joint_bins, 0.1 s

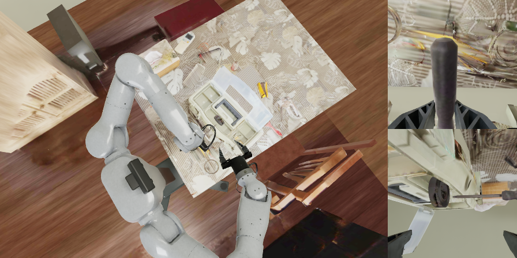R joints 49 -44 -75 -108 -85 19 -39, 403 -68 255, 15 87 -47, -99 17 0, 77. L joints -25 -58 18 -124 -4 8 -73, 322 34 202, 23 -2 -97, -15 99 -6, 15. Camera 216 -70 1213, 10 16 -98, 84 -55 0

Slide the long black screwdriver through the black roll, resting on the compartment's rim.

129 128 128 128 128 128 128 252 128 128 128 128 128 128 128 0
